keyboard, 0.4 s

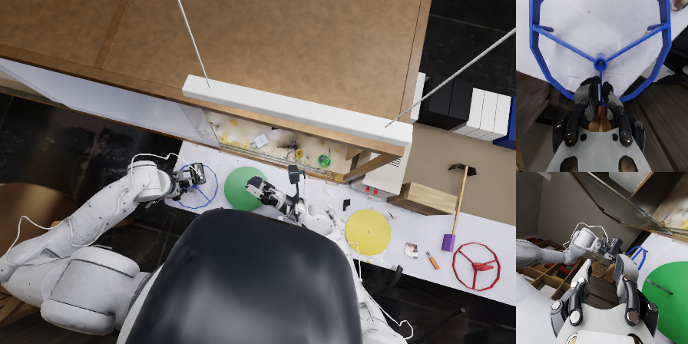R -24 858 113, -87 -22 45, 5 86 51, 41. L -268 1002 117, 18 98 4, 26 -1 -97, 3. Camera 1027, 0 98 18, 100 0 0

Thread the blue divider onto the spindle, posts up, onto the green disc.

R> x1 L> d43 r17 w4 i3 e2 l17 x3
